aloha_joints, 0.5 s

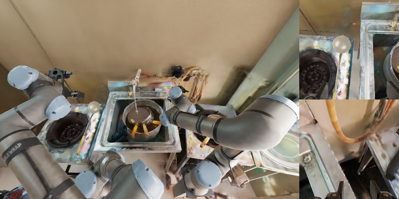R joints -59 -93 -128 -35 65 59, 535 -272 128, 40 -24 -88, -53 -85 -1, 44. L joints -44 -54 -110 -85 71 42, 376 375 428, 48 2 -88, 1 -100 -2, 88. Camera -112 -6 951, 65 -4 -76, -7 -100 -1
[-0.769, -0.938, -1.913, -1.483, 1.238, 0.733, 1.00, -1.035, -1.630, -2.232, -0.606, 1.143, 1.037, 0.50]

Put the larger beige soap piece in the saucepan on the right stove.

[-0.769, -0.938, -1.913, -1.483, 1.238, 0.733, 1.00, -0.700, -1.731, -2.043, -0.754, 1.120, 1.172, 0.51]
